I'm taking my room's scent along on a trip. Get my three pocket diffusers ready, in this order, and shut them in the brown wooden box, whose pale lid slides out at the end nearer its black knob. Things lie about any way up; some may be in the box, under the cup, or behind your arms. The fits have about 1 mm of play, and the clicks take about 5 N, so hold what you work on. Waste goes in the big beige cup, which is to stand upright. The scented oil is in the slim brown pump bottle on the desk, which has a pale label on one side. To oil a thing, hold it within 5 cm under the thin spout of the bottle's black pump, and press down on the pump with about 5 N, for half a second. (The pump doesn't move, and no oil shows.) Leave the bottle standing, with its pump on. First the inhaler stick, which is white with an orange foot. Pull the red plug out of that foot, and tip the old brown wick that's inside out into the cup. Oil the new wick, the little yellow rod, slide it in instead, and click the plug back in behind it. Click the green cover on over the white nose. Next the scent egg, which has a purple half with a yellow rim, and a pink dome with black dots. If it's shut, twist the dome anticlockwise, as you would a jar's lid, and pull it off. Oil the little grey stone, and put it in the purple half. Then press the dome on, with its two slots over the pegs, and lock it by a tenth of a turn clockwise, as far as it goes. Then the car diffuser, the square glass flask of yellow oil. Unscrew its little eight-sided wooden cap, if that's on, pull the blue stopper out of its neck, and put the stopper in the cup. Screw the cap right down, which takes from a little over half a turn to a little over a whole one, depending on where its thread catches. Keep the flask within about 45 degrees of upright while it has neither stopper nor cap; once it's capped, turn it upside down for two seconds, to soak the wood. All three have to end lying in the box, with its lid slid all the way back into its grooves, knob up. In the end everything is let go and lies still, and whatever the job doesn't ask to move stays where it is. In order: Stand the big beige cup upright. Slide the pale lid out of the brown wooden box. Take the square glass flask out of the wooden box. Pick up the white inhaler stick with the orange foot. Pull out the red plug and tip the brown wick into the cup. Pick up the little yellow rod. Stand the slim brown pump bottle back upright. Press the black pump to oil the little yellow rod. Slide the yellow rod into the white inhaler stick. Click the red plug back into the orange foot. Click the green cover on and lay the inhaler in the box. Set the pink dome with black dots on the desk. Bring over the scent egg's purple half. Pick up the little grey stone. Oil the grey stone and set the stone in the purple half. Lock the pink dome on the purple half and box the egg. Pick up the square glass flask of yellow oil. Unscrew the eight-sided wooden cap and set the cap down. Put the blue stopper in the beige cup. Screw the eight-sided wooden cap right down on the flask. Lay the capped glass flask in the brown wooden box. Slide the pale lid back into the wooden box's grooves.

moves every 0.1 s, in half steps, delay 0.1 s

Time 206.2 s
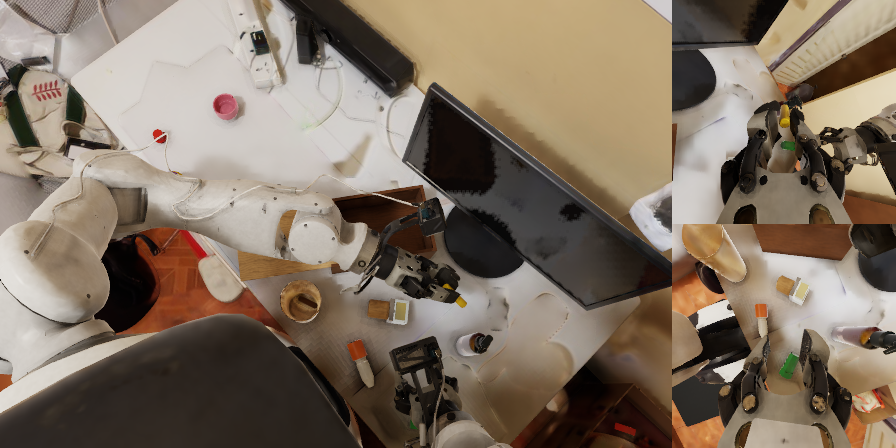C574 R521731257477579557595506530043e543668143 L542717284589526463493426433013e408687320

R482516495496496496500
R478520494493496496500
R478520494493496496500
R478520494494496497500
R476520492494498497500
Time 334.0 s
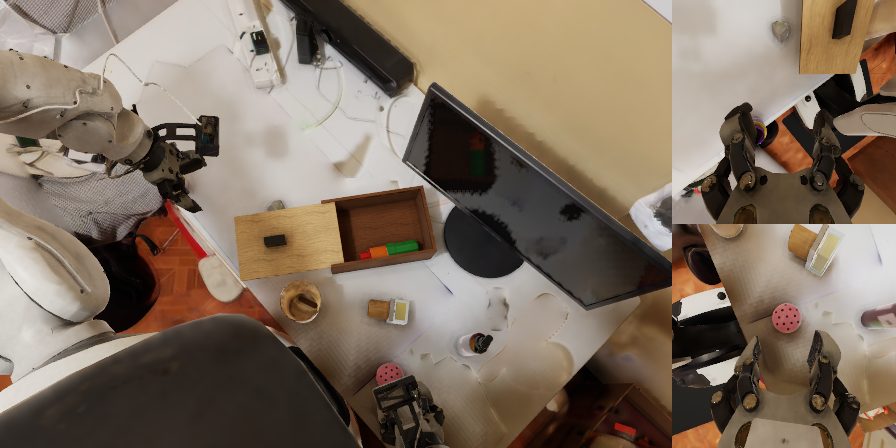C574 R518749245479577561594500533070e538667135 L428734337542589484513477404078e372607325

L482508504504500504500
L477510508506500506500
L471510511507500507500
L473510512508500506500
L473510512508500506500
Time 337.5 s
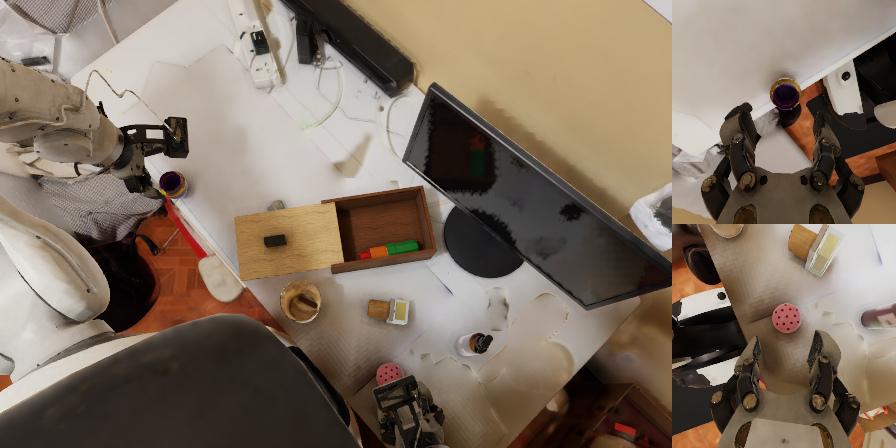C574 R518749245479577561594500533070e538667135 L407741347525597505515501401078e374605326

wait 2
L506510500500496500500
L510518499500492500500
L507516499500494500500
L506514503
L506514506500496500500
L507516504
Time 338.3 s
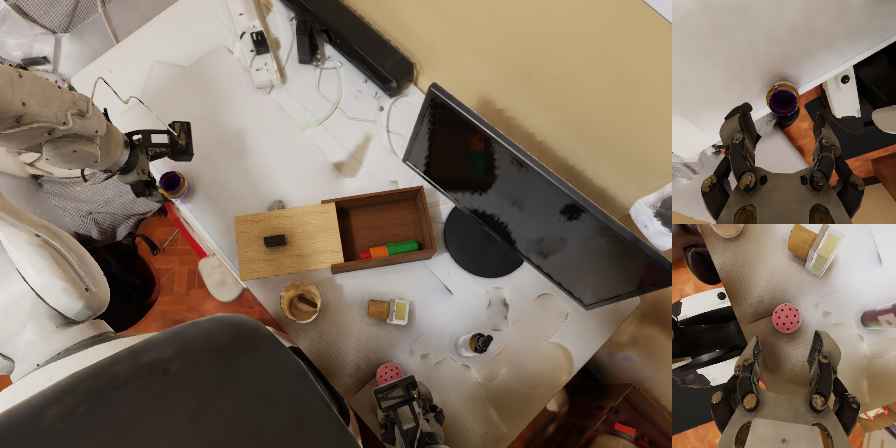C574 R518749245479577561594500533070e538667135 L409745346525597505519501402078e373608327

L506514506
L504510504500498500500
L503510506
L503512506
L503510503
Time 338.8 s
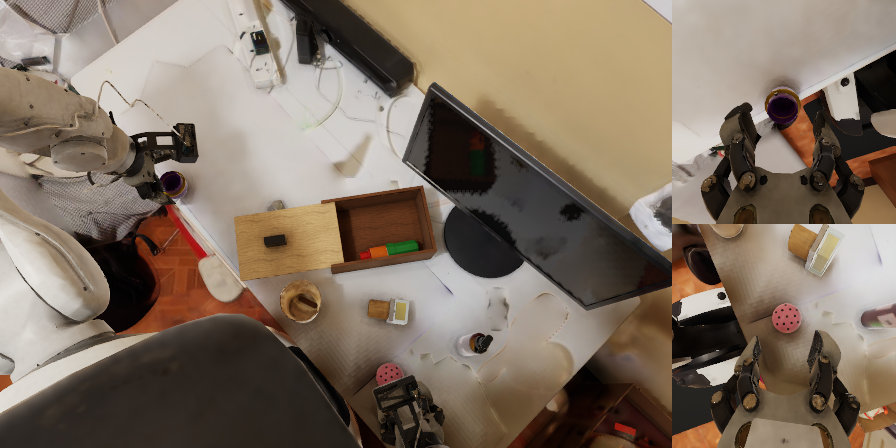C574 R518749245479577561594500533070e538667135 L410748346525597505520500402078e373611328

L503510503
L501510504
L503510506
L501504504
L501504504
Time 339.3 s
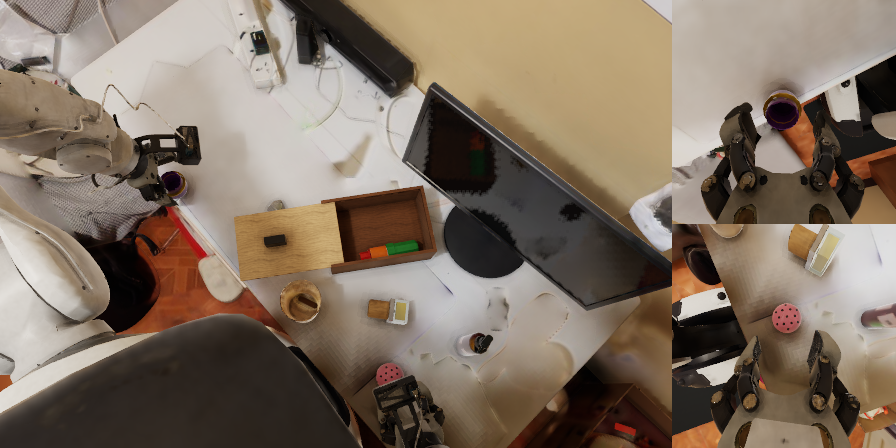C574 R518749245479577561594500533070e538667135 L411751346525597505520500402078e373614329

L501506504
L503510506
L503510506
L503510506
L501508504
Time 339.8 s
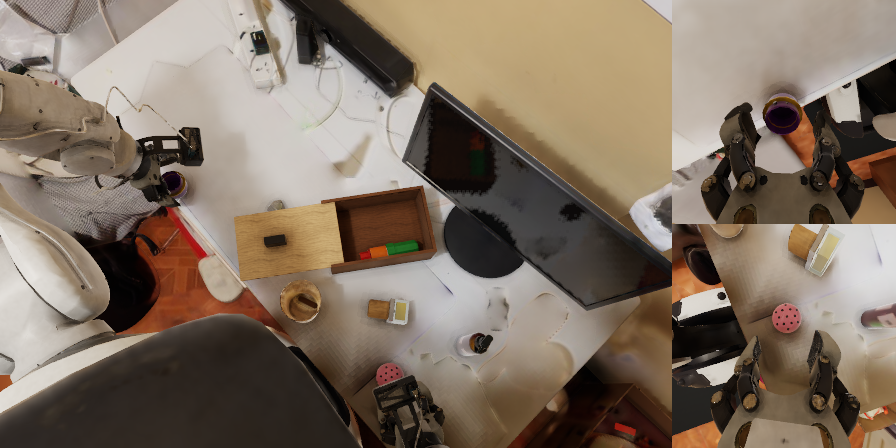C574 R518749245479577561594500533070e538667135 L411753347525597505520500402078e372616329

L501506504
L501504504503500500460
L501502504503500500460
L501500501500500500460
L500500500500500500460
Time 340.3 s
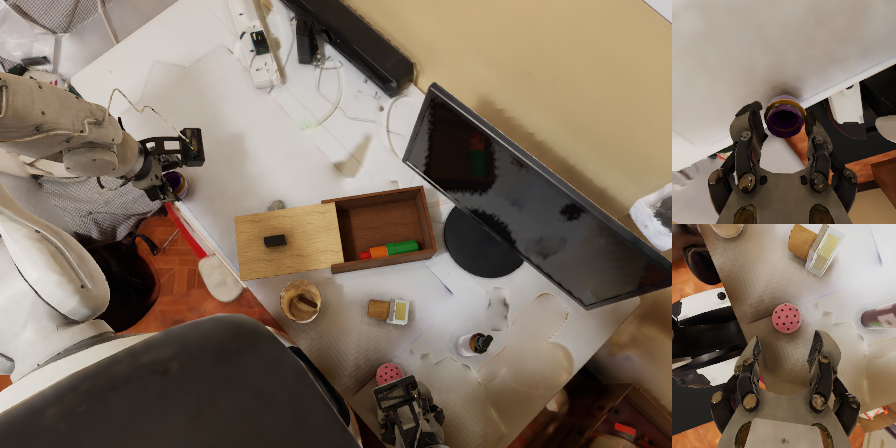C574 R518749245479577561594500533070e538667135 L411754347525597506520501402055e372617330

L500500500500500500460
L500500500500500500460
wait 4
R496496507503500503500 L500488500
R494490514507500504500 L500476500
R494486517508500506500 L500468503
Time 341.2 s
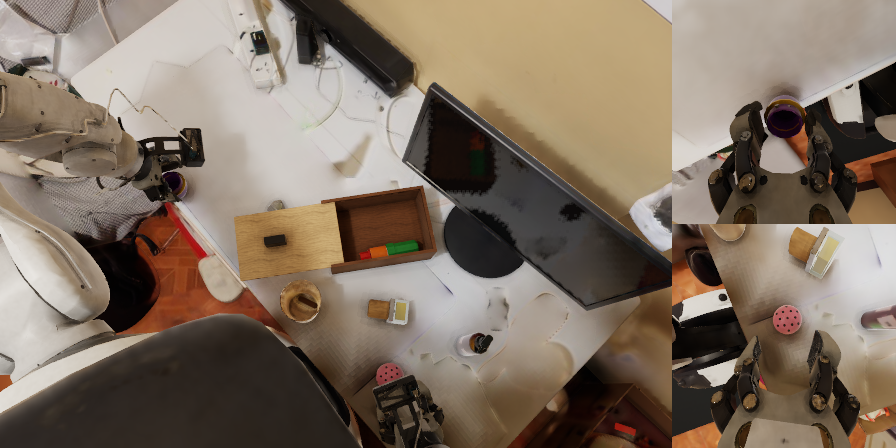C574 R518748246478575562594500534070e538667135 L411753347525597506520501402055e372616329

R497492511507502504500 L503476503
R495492513507502504500 L511476500499498499490
R493492515508500506500 L518474496496498498490
R493488518510500507500 L521472499
R494488517508502506500 L521472499496500498490
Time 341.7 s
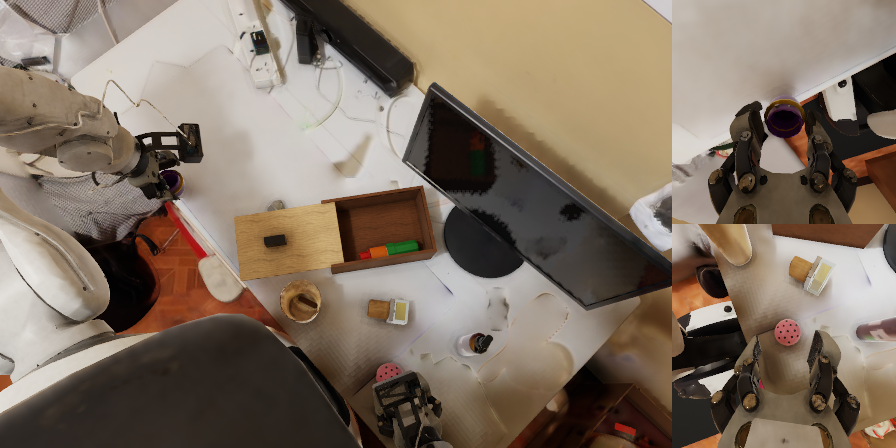C574 R516745250474569568594502533070e538668135 L412747346524597504521499402055e373611328

R494488517508502506500 L521472496
R493488518510502507500 L521472499499498499490
R496494510507500504500 L514482500
R494496508506500503500 L517488498497498500490
R496494510506500503500 L523488492494498500490
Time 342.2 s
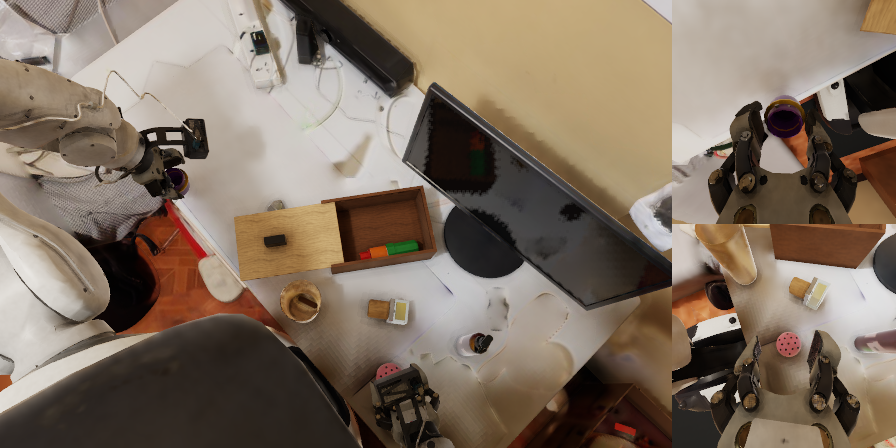C574 R515741254472562573594504533070e538669136 L416742344525597501523496403055e373608327

R494492514507500504500 L531484492494498497490
R497492514507502504500 L531484492494498497490
R494492514507502504500 L530486491493498498490
R494492514507500504500 L530486491493498498490
R494492514508500506500 L531486489494500497490
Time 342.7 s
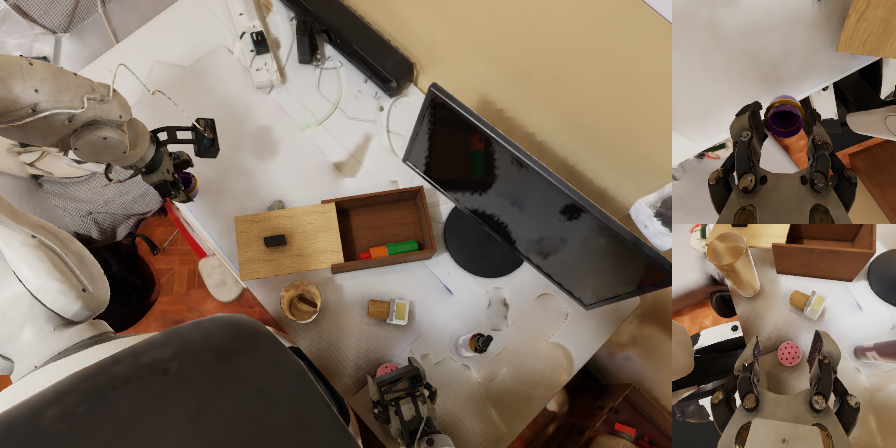C574 R513739258470556577594506533070e538670136 L422739341525597496525490404055e373608326

R495492513508502506500 L531486489494500497490
R497496506 L523490495
R497496508503500503500 L523490495496498498490
R495492513504500504500 L526488492494498500490
R494490514507500504500 L531486489493498498490
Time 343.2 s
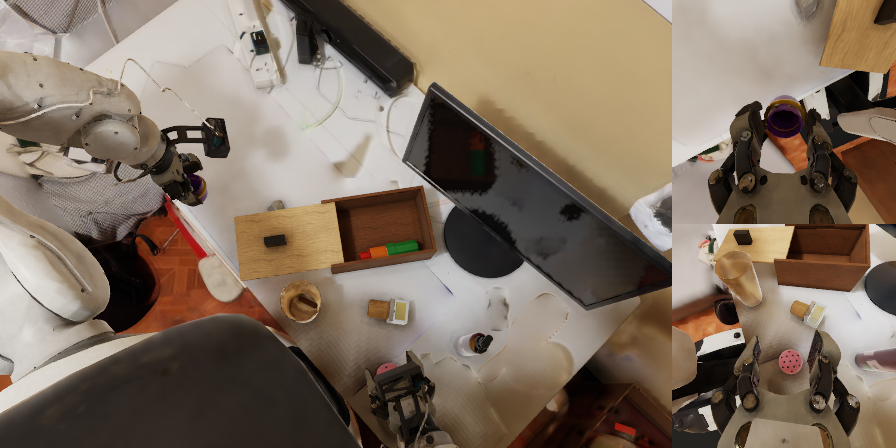C574 R512736261468551580594507533070e537671137 L427737338525596492526485405055e372608327

R495490513508502506500 L531486489494498497490
R495492513507502504500 L531486489494498497490
R494494514507500504500 L531486489493498498490
R494492514507500504500 L531486489
R495492513507500504500 L531484489496500498490e506502506
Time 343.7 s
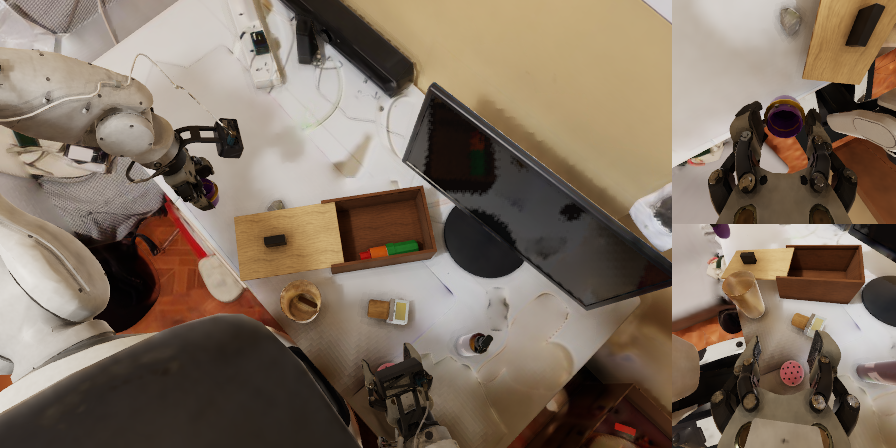C574 R511733264467544583594509533070e537673138 L433735335526596486528479406055e372610327

R497496508 L521488493
R497496508506502503500 L519492493496500498490
R496494510507502504500 L521492488493498498490
R495492513507500504500 L529488489493498498490
R494492514507500504500 L530486491493498498490
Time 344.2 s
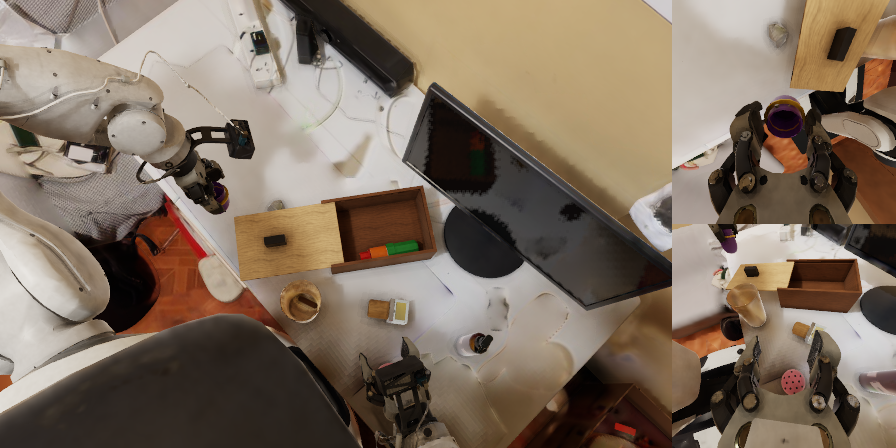C574 R509731267466537586594510533070e537674139 L438732332526595482529474408055e373611328

R494492514507500504500 L531484492494498497490
R494492514507500504500 L531486492496498498490
R495492513507502504500 L530486491494498500490
R494492514507502504500 L531484489493498498490
R497498508 L521488496
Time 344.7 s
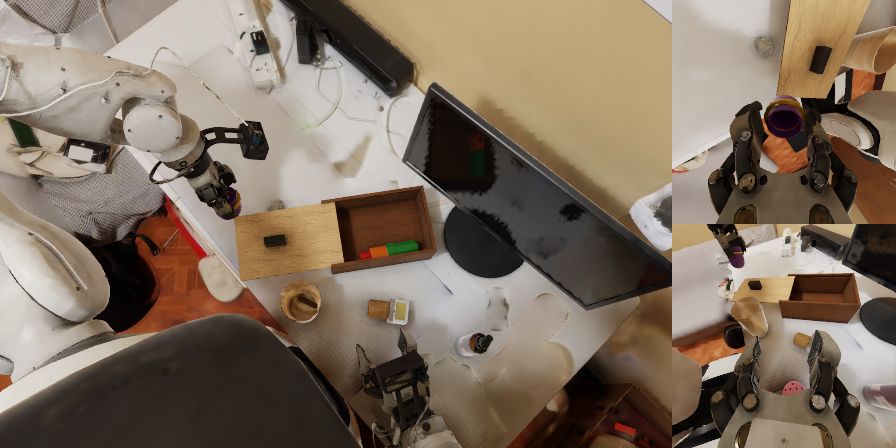C574 R508728270465531588593512534070e536676141 L444730329527594477531469410055e373614329

R497496508504500504500 L520490498497498497490
R497494511507500504500 L524488493496498498490
R494492514507500504500 L530486491494498497490
R494492514507500504500 L531484492494498497490
R494490514508500506500e489518505 L528486492494498500490
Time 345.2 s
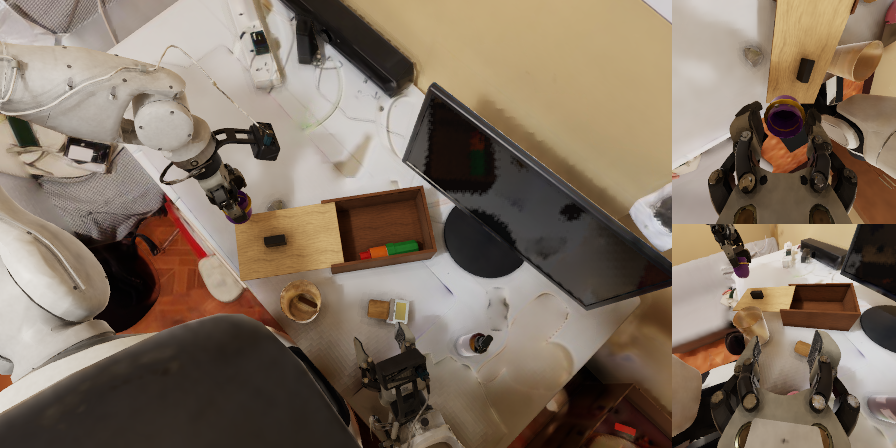C574 R507725273464524590593513534070e536678143 L450727326528592473532464412055e373618330

R495492513507502504500e489518505 L531486492493498498490
R495492513507502504500 L531484492494498497490
R494492514507500504500 L530484494496496498490
R497498508 L520490498
R497496508504500504500 L520490495496500498490
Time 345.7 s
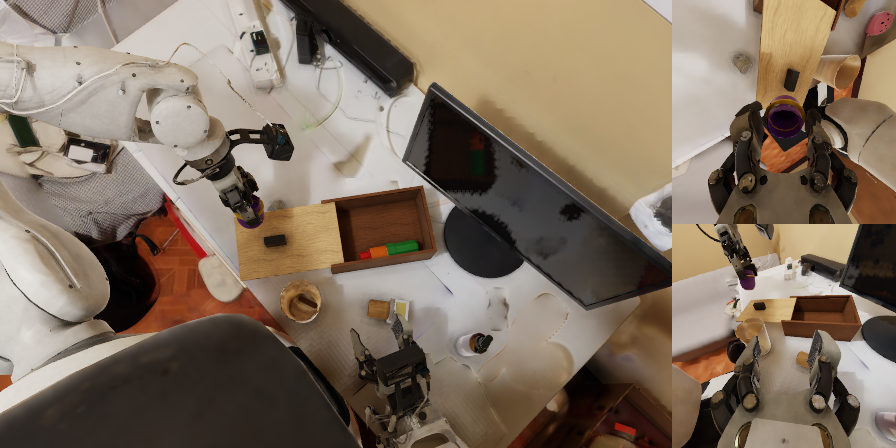C574 R506723277463516592593515535070e534682145 L456725323528590468534460415055e373623331

R496494510507502504500 L524488491493498498490
R494492514507502504500 L531484492494498497490
R494494514507500504500 L530484494494498497490
R494490514507500504500 L531484492494498497490
R494492514507500504500 L530486494493496498490
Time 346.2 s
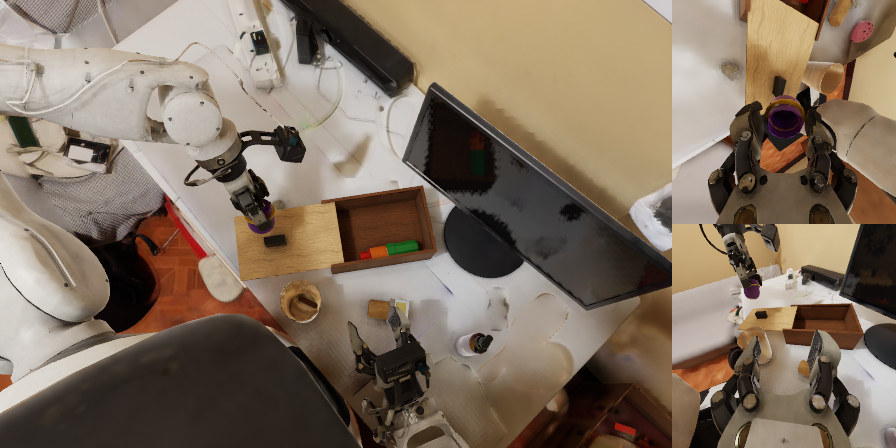C574 R504720280463509592592516535070e533684147 L461722320529588464535455418055e374628332

R494492514508502506500 L530484491493496498490
R494492514507502504500 L530484494494498497490
R496498507 L521488496
R497496508506500503500 L520488498497498500490
R497494511507500504500 L524486493494498500490
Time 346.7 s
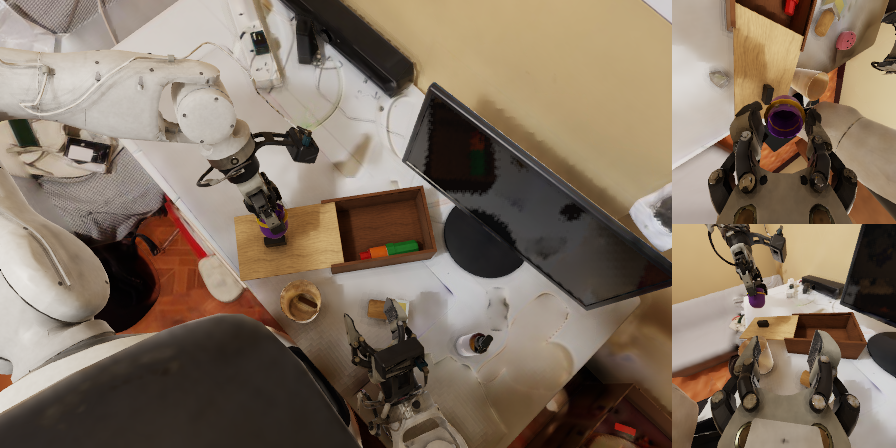C574 R503717283463502593592517536070e532686149 L466720318530586460536450421055e375634333

R494492514507500504500 L531484489494498497490
R494492514507500504500 L530486491494496497490
R494492514507500504500 L530484491493498498490
R494492514507502504500 L528484492493498498490
R494492514507502504500 L531482492494498497490
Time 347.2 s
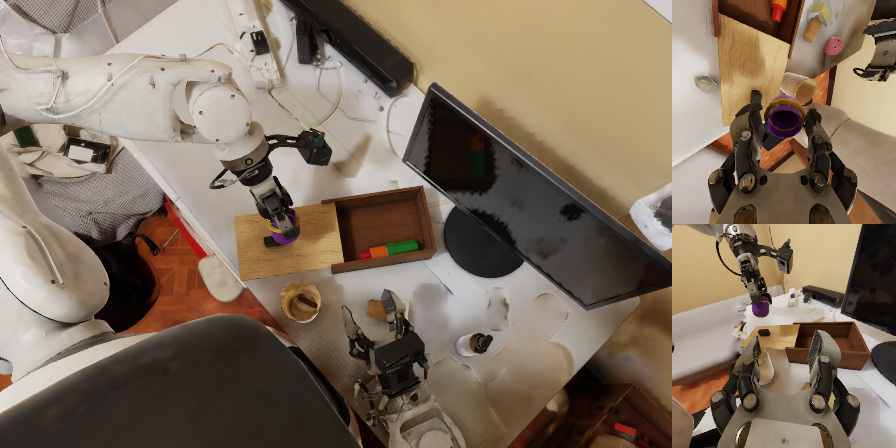C574 R502714286464494593591518537070e531689152 L472717314531584455538446425055e378640334

R494492514507500504500 L528484492494498497490
R497498508 L521488496
R497496508504500504500 L518488496496498498490e507526499
R497492511507502504500 L524486493494496500490e510532499
R494490514507502504500 L529488489493496498490
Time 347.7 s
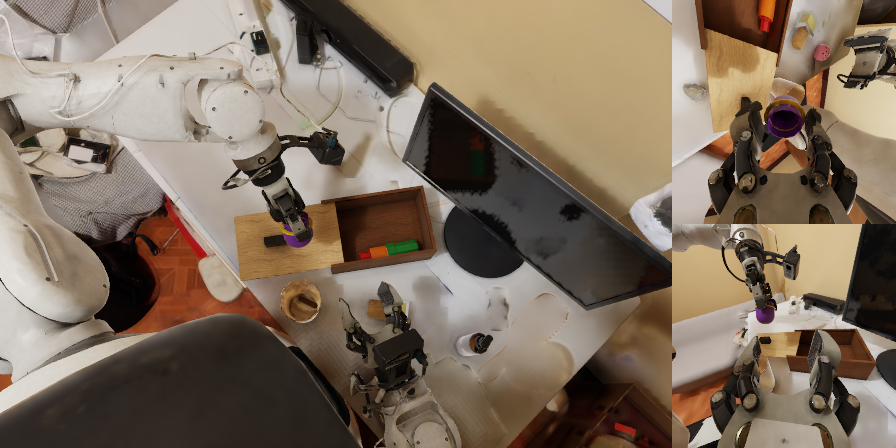C574 R501712289464488593591520537070e530691155 L478715312533581452538442428055e380646335

R494494514507500504500 L527488491493498498490
R494492514507500504500 L528484492493498498490
R494492514507500504500 L527484491493498498490
R494490514507500504500 L529484489493498498490
R494492514507502504500 L527486491494498500490
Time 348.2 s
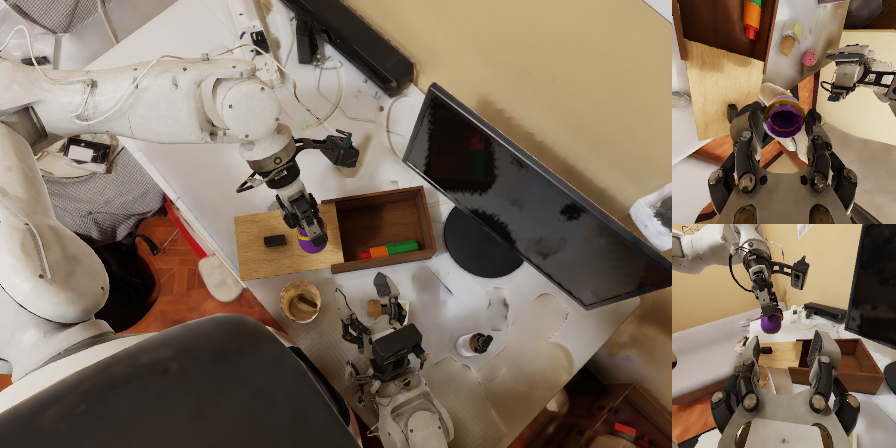C574 R500709292465480592590521538070e528693159 L484712309534578448540438433055e384653335

R496496510e486512508 L519490493
R498502504 L517490495497498497490
R500504500 L517490495496498498490
R500504500 L520488495496498498490
R499504501 L519490493496498498490
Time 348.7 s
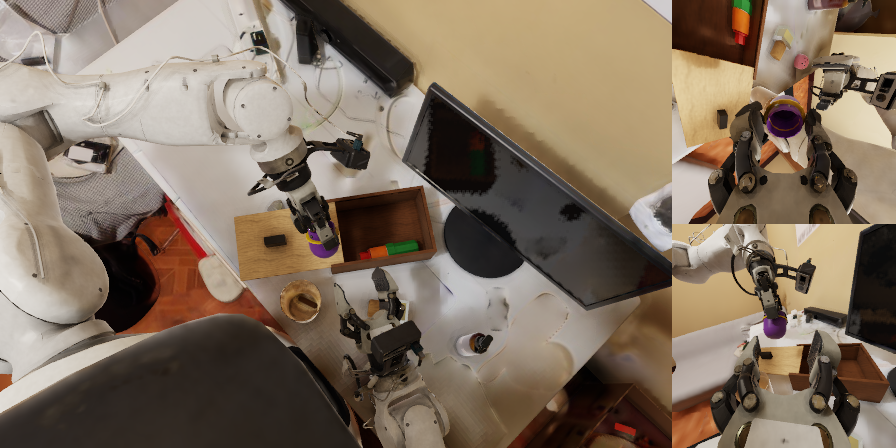C574 R499708293467477591590521538070e526695160 L489710307535576445541435436055e387656335

L516490493494498500490
L514492495
L514492497
L513492496497500500490
L511492497
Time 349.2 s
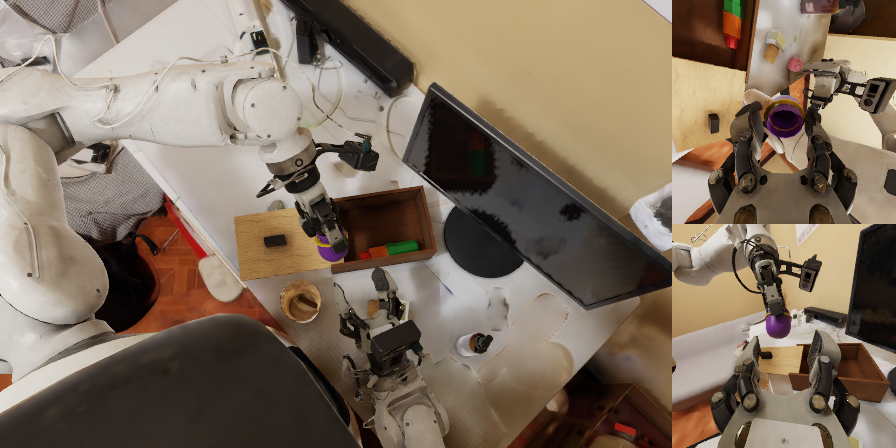C574 R499708294467477591590521538070e526695160 L492709305536574443541433438055e390659335

L511494497496500498490
L511494497
L510494499e506492506
L510492499499498499490e506490506
L510492502
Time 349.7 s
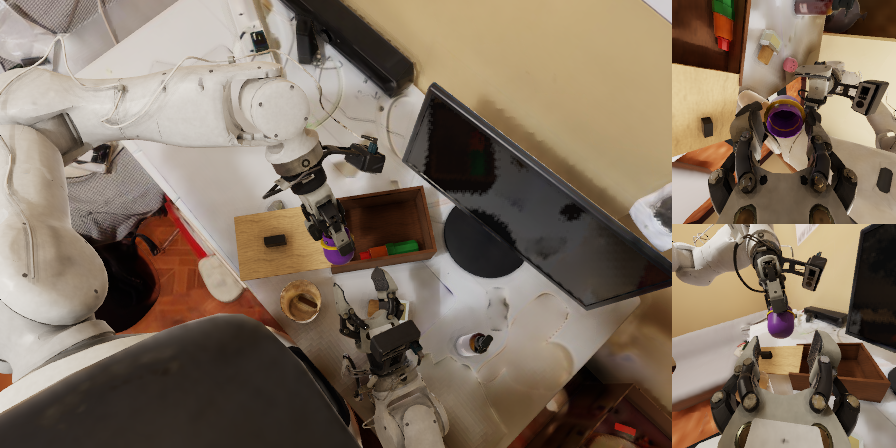C574 R499708294467477591590521538070e526695160 L494708303536573441541431440055e392660336

L508494500497498500490
L510492496
L509494497
L510492496
L509494497497500500490
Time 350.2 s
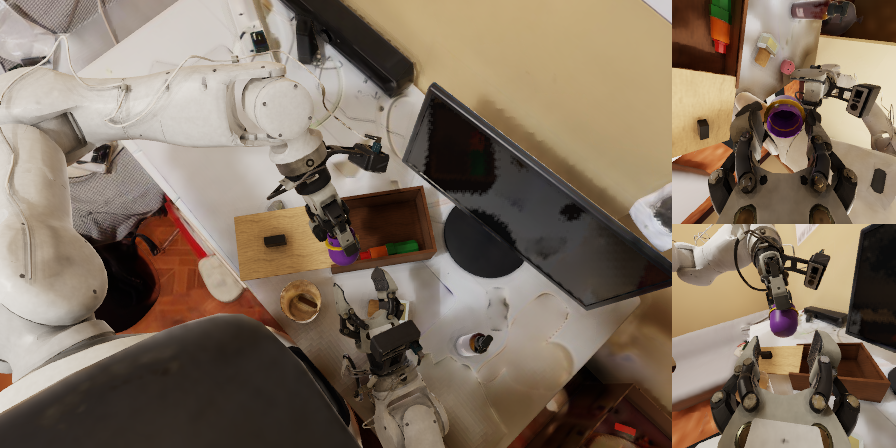C574 R499708294467477591590521538070e526695160 L496707303537572441542430442055e394660336

L506496500
L503498503
L501496501
L501496501
L501496501
L501496501
L501496501
L501496501
hold
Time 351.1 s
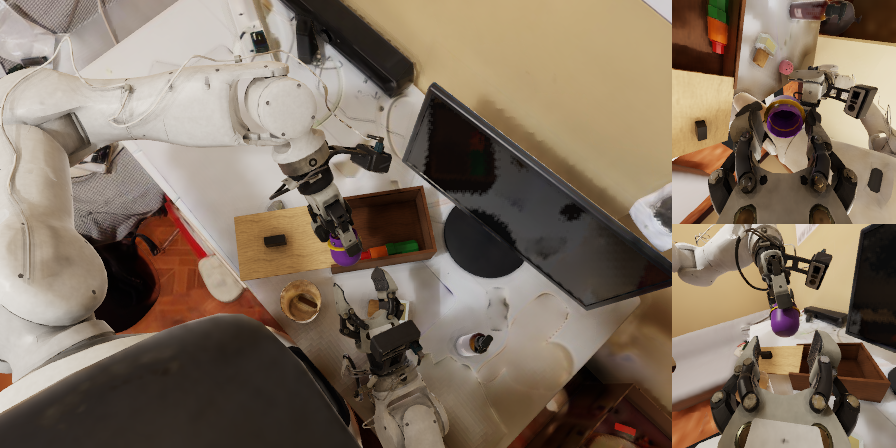C574 R499708294467477591590521538070e526695160 L497706302537571440542430442055e395661336

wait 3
R496500510501498501500
R491498520504498502500
R489494529507498502500
R488492534
R492494524
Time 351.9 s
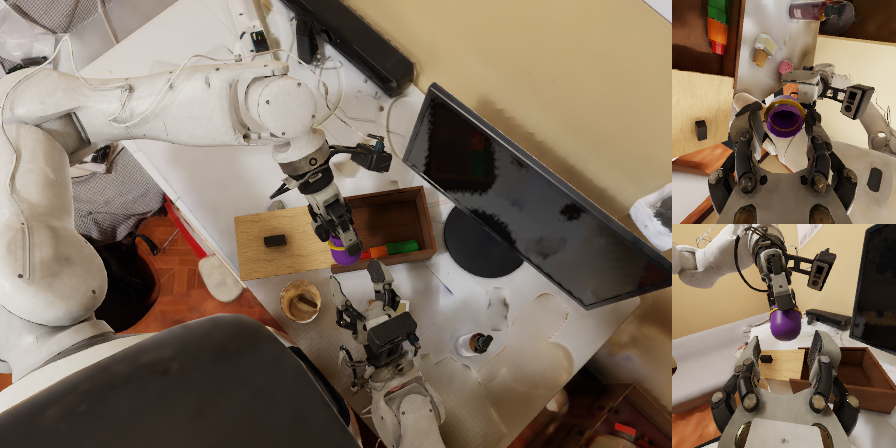C574 R497708298466475590589521540070e525697165 L497706303537571440542430442055e395661336

R494494520
R495496518
R493492518
R497494511
R498496510
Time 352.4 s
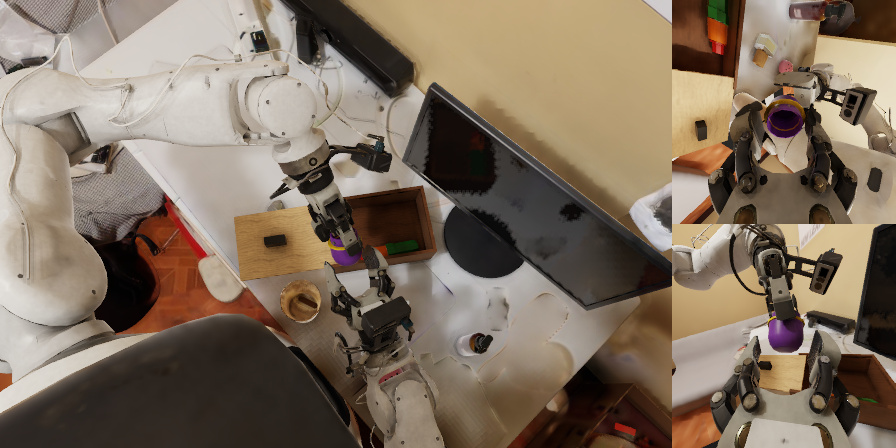C574 R495707302465474590589521540070e524698169 L497706303537571440542430442055e395661336

R497496511
R495494513
R495494513
R498496513
R498498507500500500460
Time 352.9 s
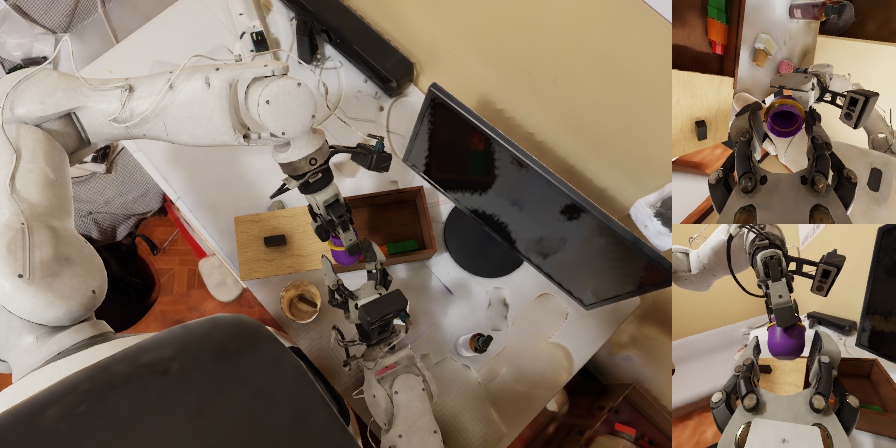C574 R494706305465474590589521540070e524699171 L497706303537571440542430442055e395661336

R500500503500500500460
R501500501500500500460
R501500501500500500460
R500500500500500500460
R500500500500500500460
